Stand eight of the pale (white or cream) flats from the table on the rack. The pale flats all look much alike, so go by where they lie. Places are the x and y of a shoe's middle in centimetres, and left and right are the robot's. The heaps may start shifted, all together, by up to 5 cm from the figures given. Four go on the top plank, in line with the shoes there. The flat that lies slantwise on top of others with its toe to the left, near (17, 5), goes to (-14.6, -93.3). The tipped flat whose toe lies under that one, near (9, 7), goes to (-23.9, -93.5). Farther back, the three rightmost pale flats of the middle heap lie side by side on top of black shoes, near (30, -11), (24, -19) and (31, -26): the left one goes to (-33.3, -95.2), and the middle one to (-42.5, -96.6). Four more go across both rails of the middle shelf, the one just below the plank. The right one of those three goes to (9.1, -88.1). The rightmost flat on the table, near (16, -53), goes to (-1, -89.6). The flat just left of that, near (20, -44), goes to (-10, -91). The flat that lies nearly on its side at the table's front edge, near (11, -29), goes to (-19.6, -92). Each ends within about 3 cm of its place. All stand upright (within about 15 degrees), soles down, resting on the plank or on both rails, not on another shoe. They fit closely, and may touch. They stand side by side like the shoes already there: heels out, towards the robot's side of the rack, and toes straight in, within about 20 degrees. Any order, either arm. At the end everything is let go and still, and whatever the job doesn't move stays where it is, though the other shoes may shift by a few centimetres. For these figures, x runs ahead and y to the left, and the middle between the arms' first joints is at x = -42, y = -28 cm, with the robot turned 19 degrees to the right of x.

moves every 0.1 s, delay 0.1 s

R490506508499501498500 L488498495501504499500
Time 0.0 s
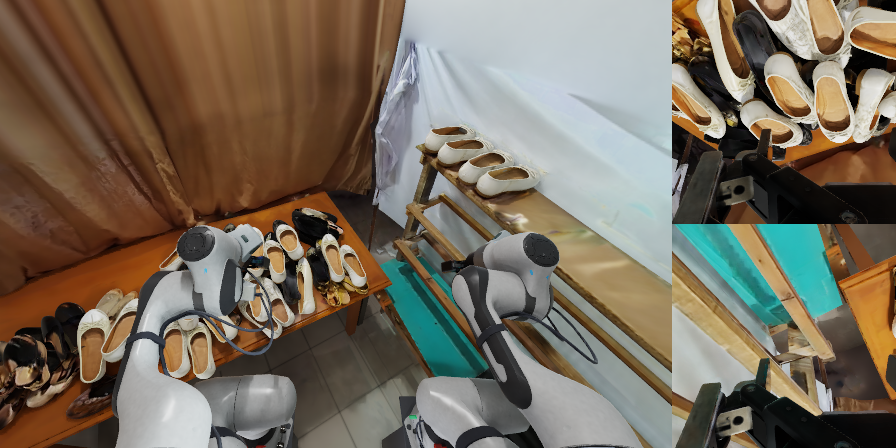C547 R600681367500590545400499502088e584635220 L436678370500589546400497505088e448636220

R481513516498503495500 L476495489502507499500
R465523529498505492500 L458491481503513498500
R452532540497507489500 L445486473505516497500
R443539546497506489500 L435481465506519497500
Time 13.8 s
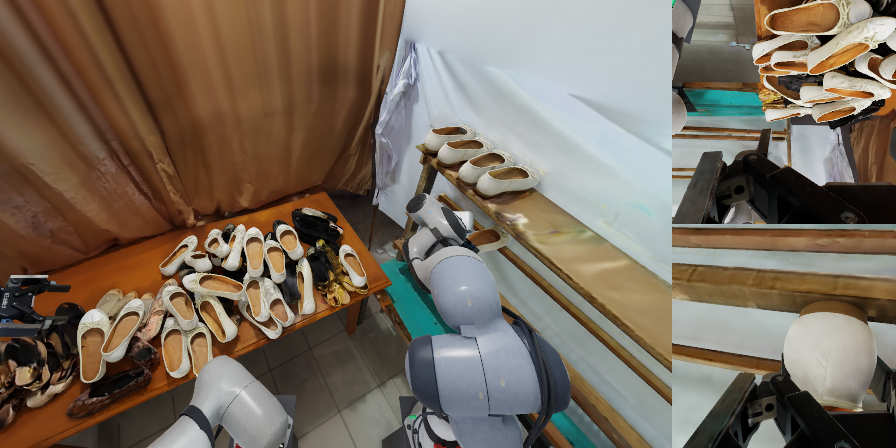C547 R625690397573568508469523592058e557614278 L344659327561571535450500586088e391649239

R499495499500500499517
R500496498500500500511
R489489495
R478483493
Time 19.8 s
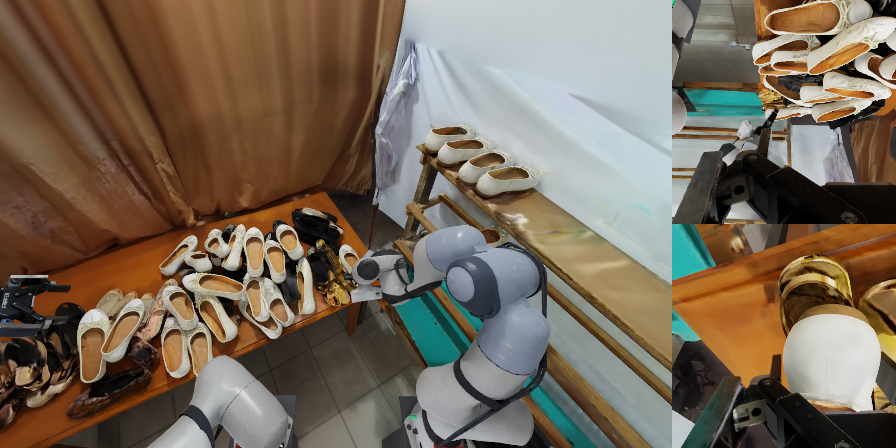C547 R531759410502588547401510486068e586622324 L344659327561571535450500586088e391649239

R499499503501500499460
R499499503501500499460
R499488503501500499460
R499476503501500499460
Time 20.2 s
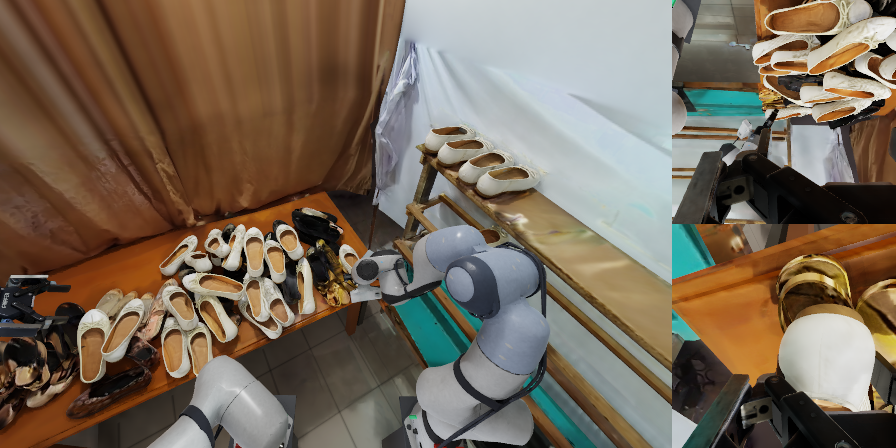C547 R531759410502588547401510486064e586622324 L344659327561571535450500586088e391649239

R499456502
R499436502
R500428500
R505429496503498498490
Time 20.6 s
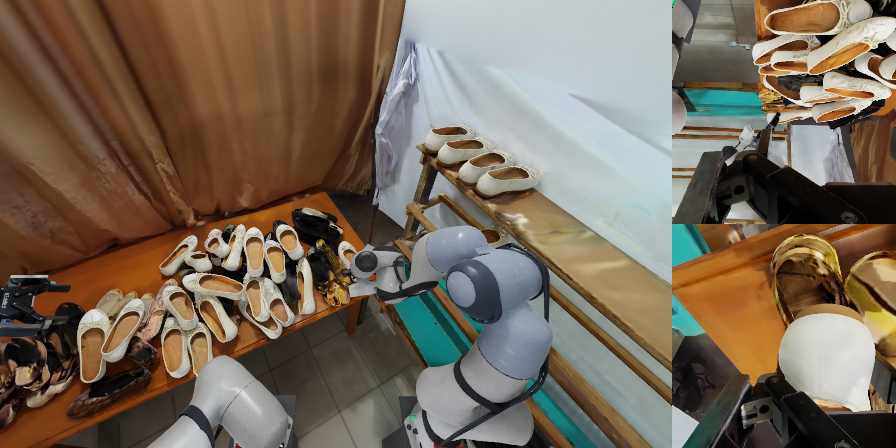C547 R529751412501589545401508487063e585620320 L344659327561571535450500586088e391649239

R509450491503499498490
R511470490503499498490
R510485491
R507493493
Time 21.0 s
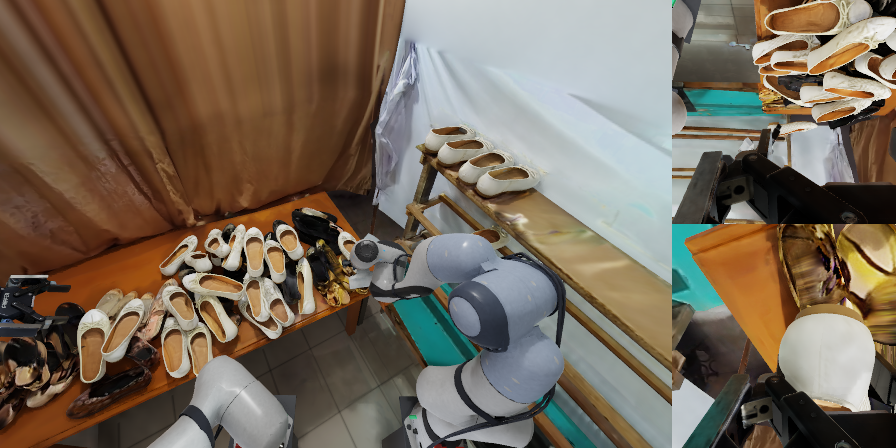C547 R529738412503588547401510487063e581614307 L344659327561571535450500586088e391649239

R505494496
R504492498
R503491499
R503492498
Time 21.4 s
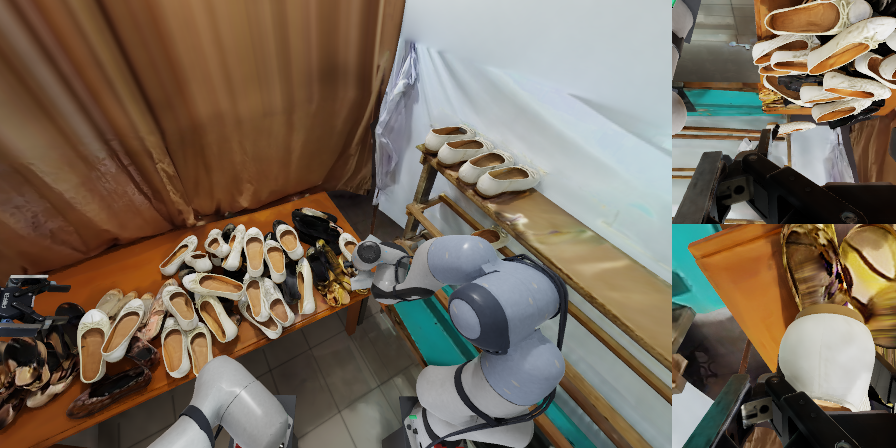C547 R530738411502588547401509486063e580614306 L344659327561571535450500586088e391649239

R502494498
R501497498
hold
hold
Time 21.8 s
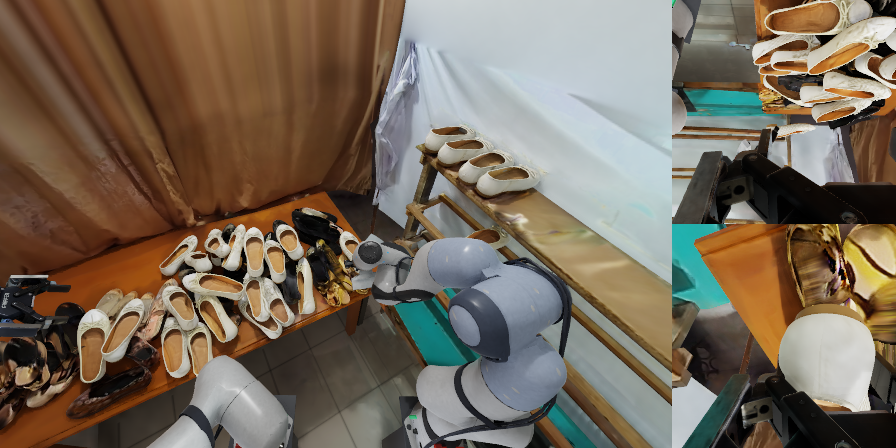C547 R531736411502588548402511486063e579613303 L344659327561571535450500586088e391649239

R499501501
R499501501
R499501501
R499501501
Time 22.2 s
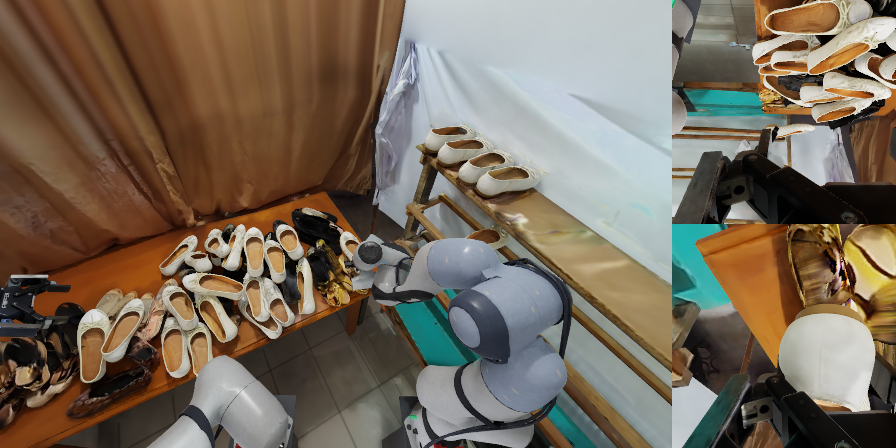C547 R531736411503588548402511486063e579613303 L344659327561571535450500586088e391649239

R499501501
R499501501
R499501501
R499501501
R499501501
R499501501
R499501501
R499501501
R499501501
R501491499500505499490
R503481497501511498490
R507464494503519495490
R511448490505525491490
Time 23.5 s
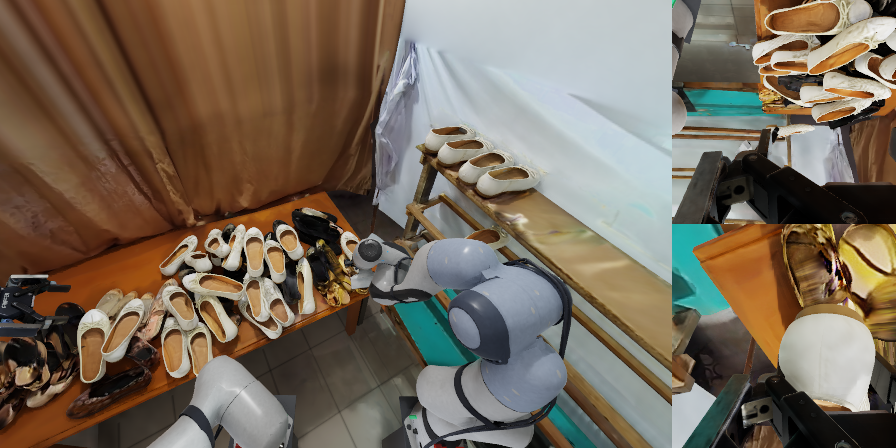C547 R531735411503589546401508492063e578612301 L344659327561571535450500586088e391649239

R514434487507531489490
R515426483508535488490
R516424481509537489490
R517426481509538489490
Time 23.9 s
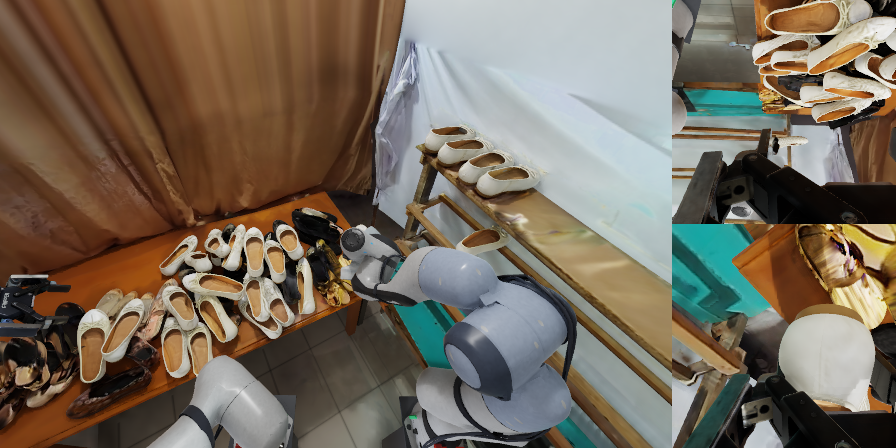C547 R534720408524587544403516520063e572611290 L344659327561571535450500586088e391649239

R518429482509538490490
R518433483508538491490
R519435483508538492490
R520437484508539493490
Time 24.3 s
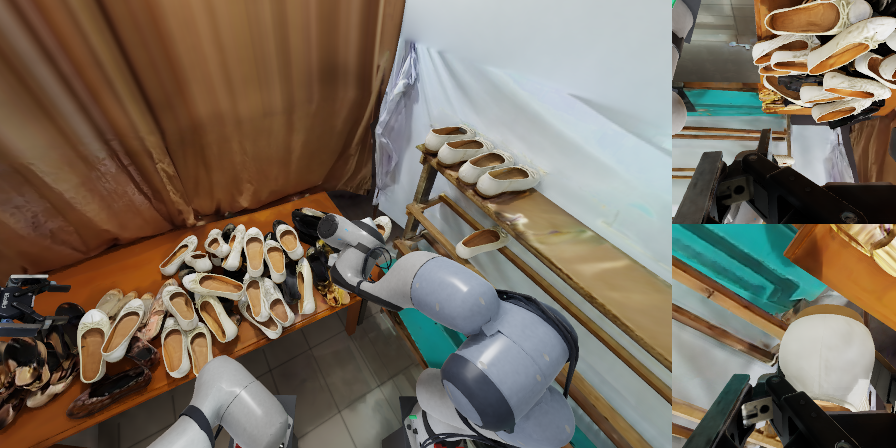C547 R538701402547580537419523554063e568611282 L344659327561571535450500586088e391649239

R521442482508539493490
R521449482507539494490
R535461489506537494490
R551470498506535495490
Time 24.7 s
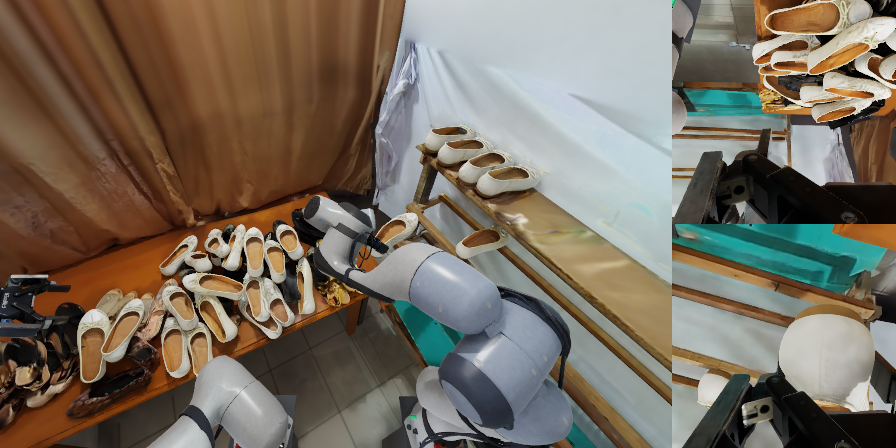C547 R545684394565574520447524581063e567611284 L344659327561571535450500586088e391649239

R569481515506526495490
R580488527505519495490
R584492534505512495490
R582495537504507495490
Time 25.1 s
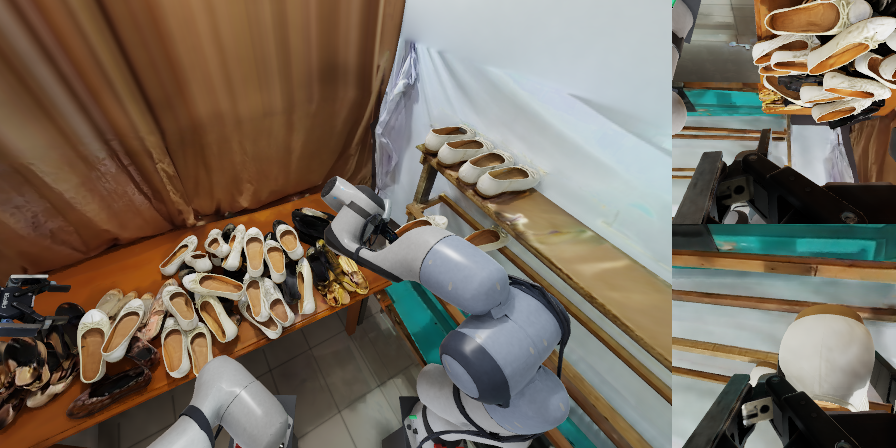C547 R562680396569572505469523592063e570611289 L344659327561571535450500586088e391649239

R579497538503503495490
R578498537503501495490
R574499535502500495490
R571499533502500495490
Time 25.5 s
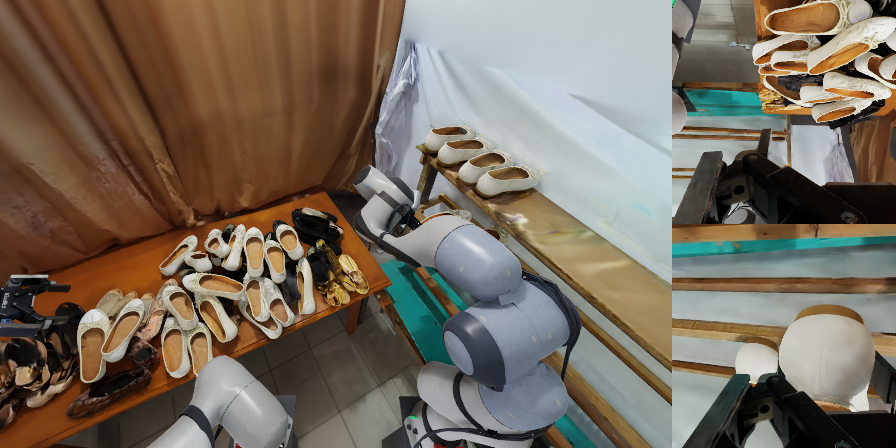C547 R585681407569573503473522594063e574611293 L344659327561571535450500586088e391649239

R562499529502500495490
R554499526501500495490
R545501521501499495490
R539502519501499495490
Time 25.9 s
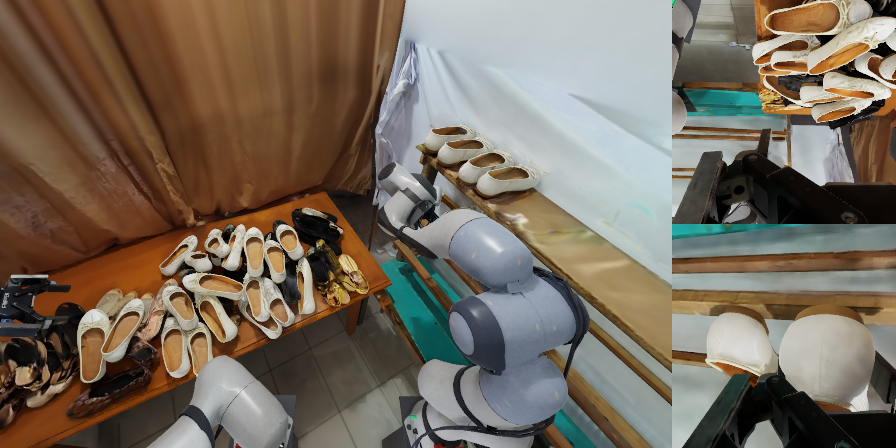C547 R603683414569572503474521594063e579611297 L344659327561571535450500586088e391649239

R529506513502499495490
R521510508502500495490
R514511504501500495490
R510511502502500495490
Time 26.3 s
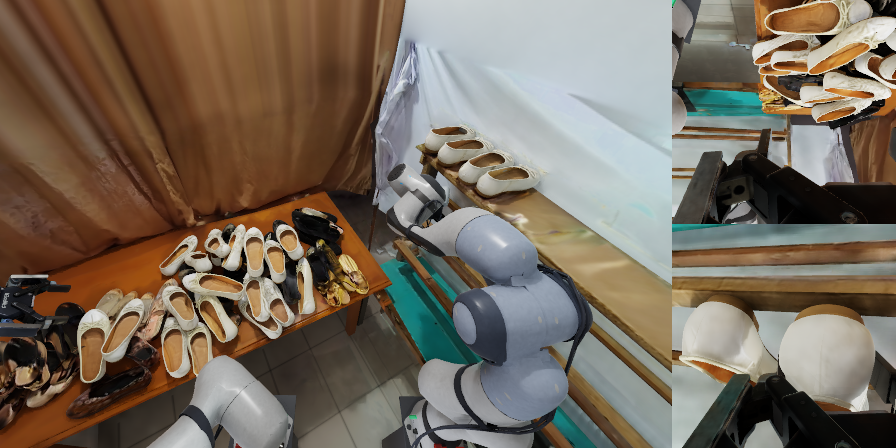C547 R609686417568573503473522594063e581612299 L344659327561571535450500586088e391649239

R509508503502500494490
R510507504503501494490
R510503504503501494490
R509500505504501495490
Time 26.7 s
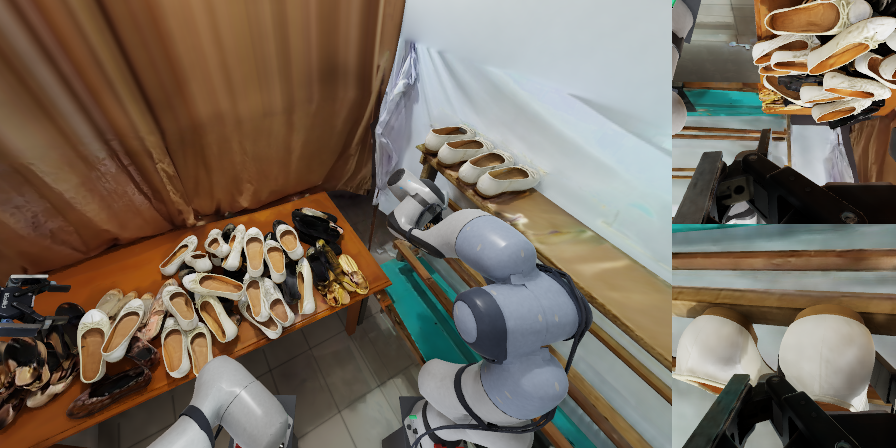C547 R609690416568573503472523593063e582612300 L344659327561571535450500586088e391649239

R509498505504501495490
R509498505504501495490
R509498505504501495490
R509498505504501495490
R507498504503501495490
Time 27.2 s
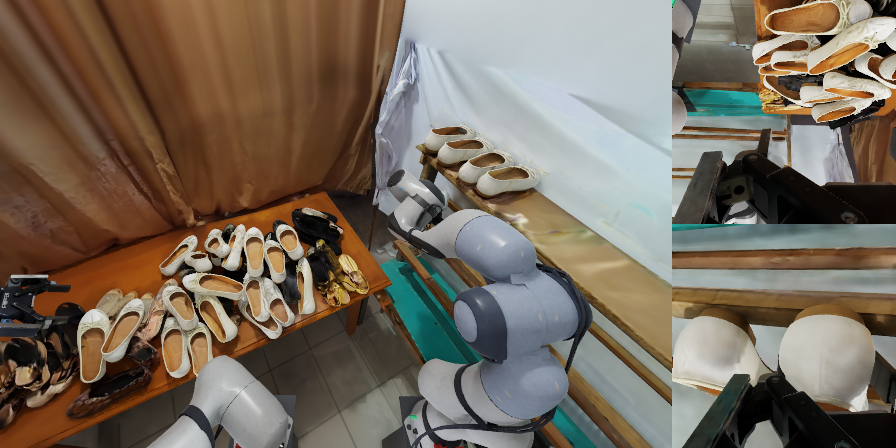C547 R610690417569572503472522593063e582612300 L344659327561571535450500586088e391649239

R505499502502501497490
R502499502
hold
hold
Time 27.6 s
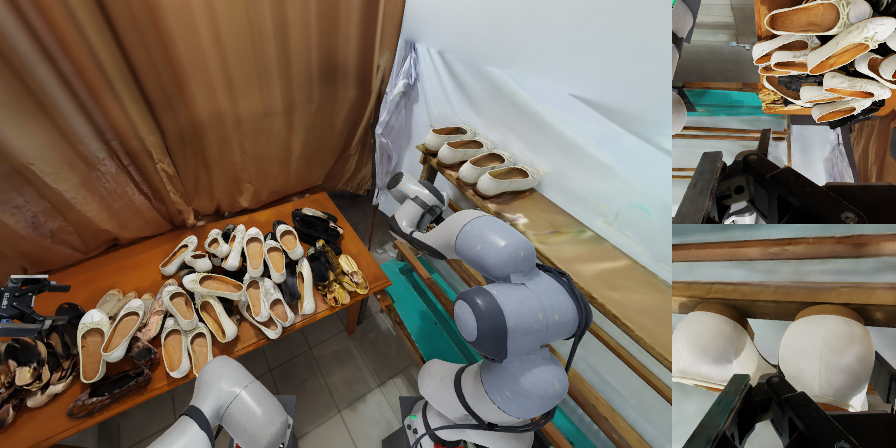C547 R612690417572570505474521594063e582612300 L344659327561571535450500586088e391649239

hold
hold
R499499500499500500517
R499498500499500500517
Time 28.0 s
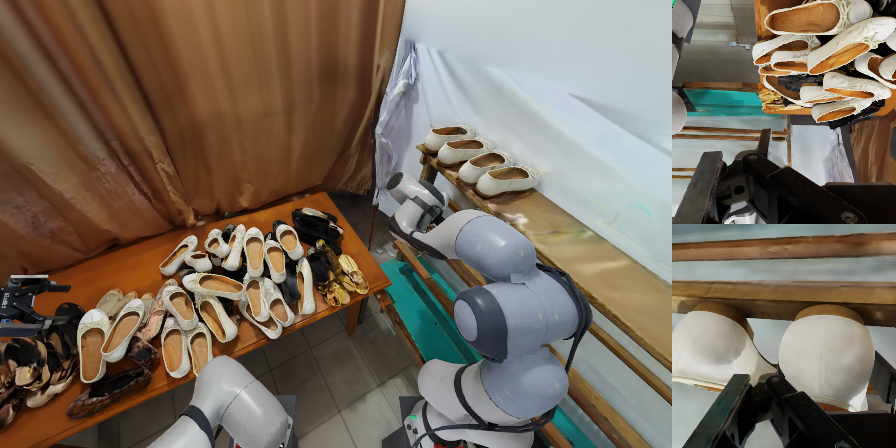C547 R612690418572570505474521594063e582612300 L344659327561571535450500586088e391649239

R499497500499500500517
R499497500499501500512
R488488499
R477480497
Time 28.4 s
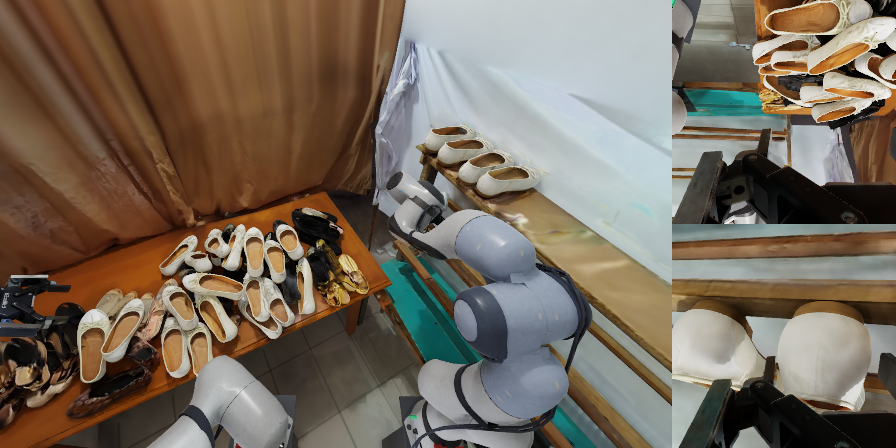C547 R612689418572569505474521594080e582612300 L344659327561571535450500586088e391649239

R458470491
R443464484
R429464472499501502508
R421466462499501503508
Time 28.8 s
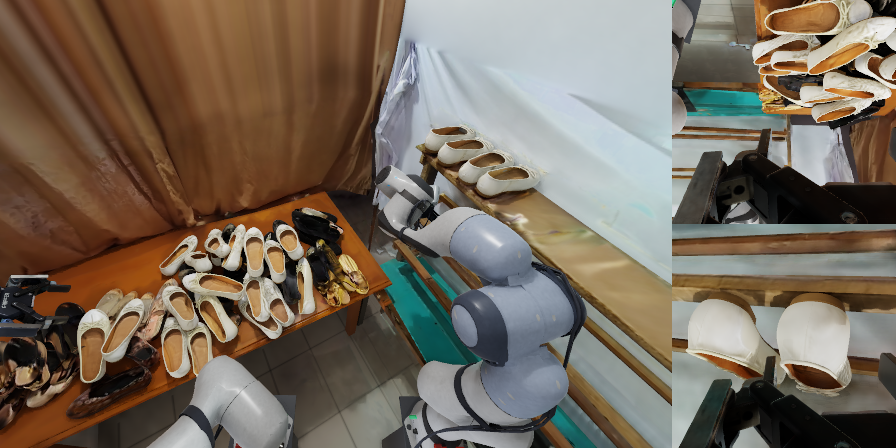C547 R601681417574568506473521594080e580612299 L344659327561571535450500586088e391649239

R417471457499497503508
R415476456498493503500
R417490466497484503500
R420502475496476504500
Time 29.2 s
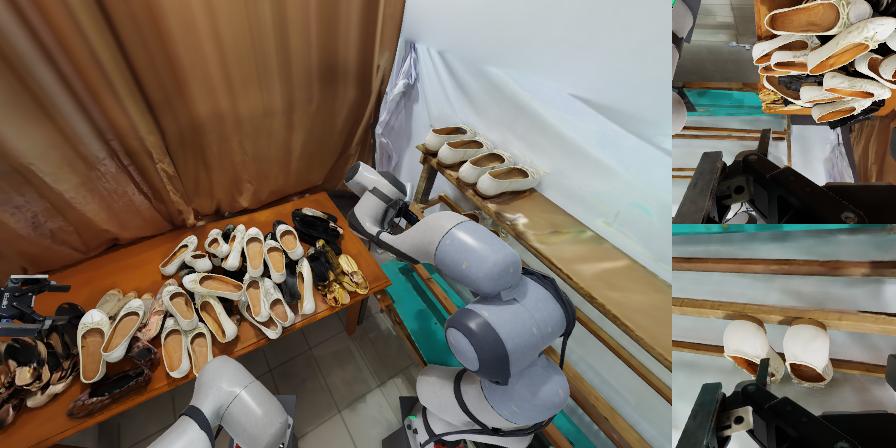C547 R575673409572569510467520592088e575611295 L344659327561571535450500586088e391649239

R430515485494469504500
R440524493493465504500
R448528496493464503500
R451528497494464502500
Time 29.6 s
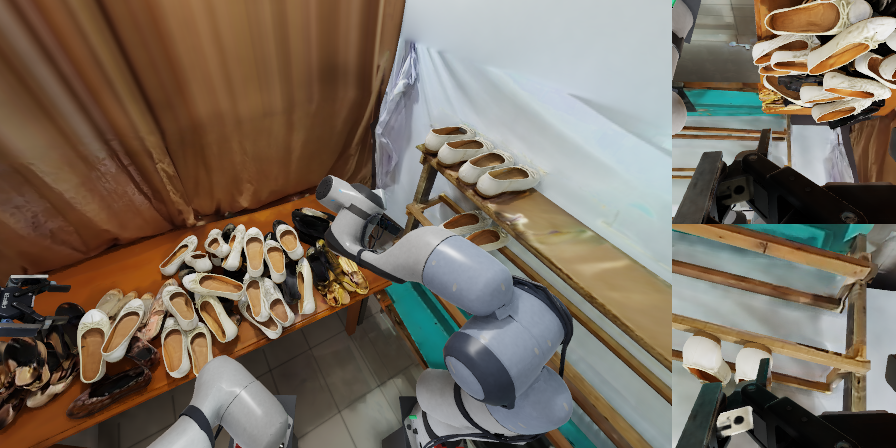C547 R550676408563572530440521577088e571611288 L344659327561571535450500586088e391649239

R449528497494463502500
R446529497494463503500
R440531498495463503500
R435532500495464503500
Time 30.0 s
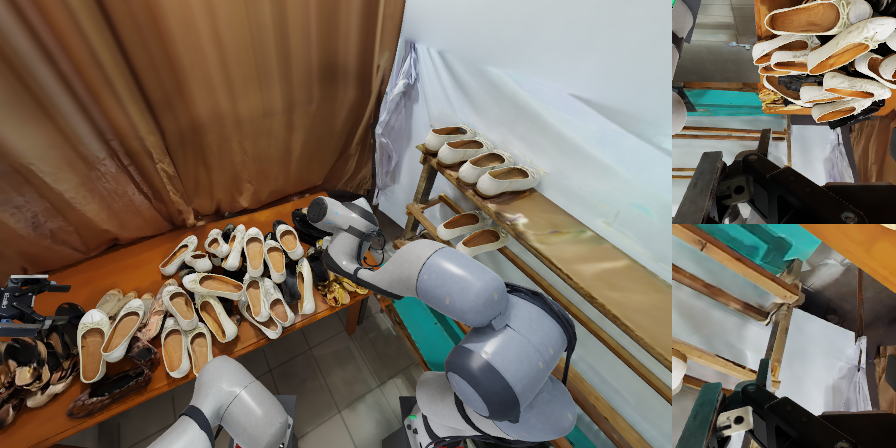C547 R531686411545575548414521547088e570611285 L344659327561571535450500586088e391649239

R430535503495465502500
R425538507495465501500
R420543511495466502500
R416546514494468502500
